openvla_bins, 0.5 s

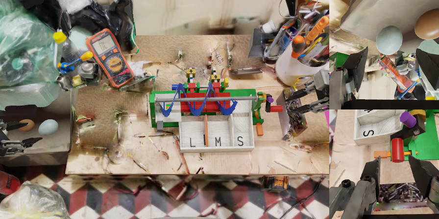R 345 -10 788, -63 35 69, -1 -89 45, 35. L -369 62 796, 50 -15 85, -72 -62 31, 62. Camera 844, -1 -44 -90

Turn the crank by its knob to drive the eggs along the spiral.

129 126 130 128 126 125 100 128 129 128 127 128 128 174
